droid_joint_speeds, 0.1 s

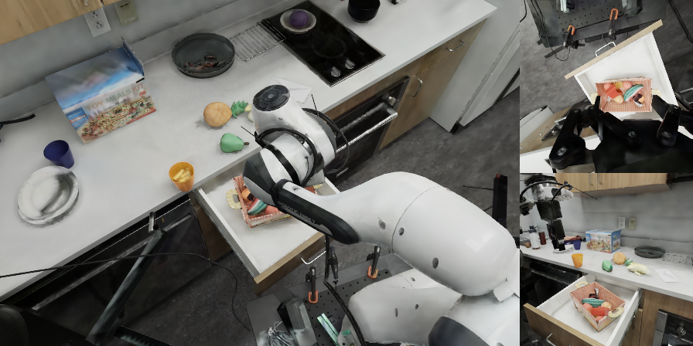R joints 1 -30 21 -142 0 112 29, 364 121 418, 2 -17 -98, 17 97 -17, 88. Camera -86 351 1239, 51 -17 -84, -32 -95 0

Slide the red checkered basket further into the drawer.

[-0.07, 0.26, -0.05, -0.16, -0.03, 0.44, -0.11, 0.00]
